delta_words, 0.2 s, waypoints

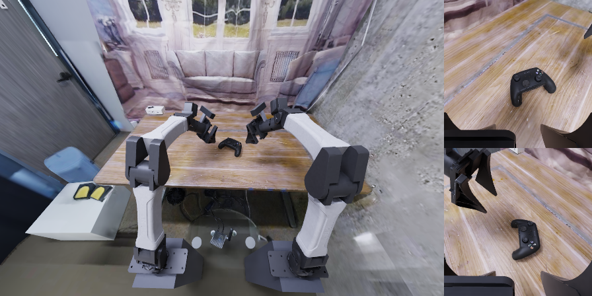R 157 464 511, -62 64 45, 61 3 80, 74. L -64 508 559, 63 63 46, 60 -1 -80, 74. Camera 638, 1 72 69, 100 -1 0

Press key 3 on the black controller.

done
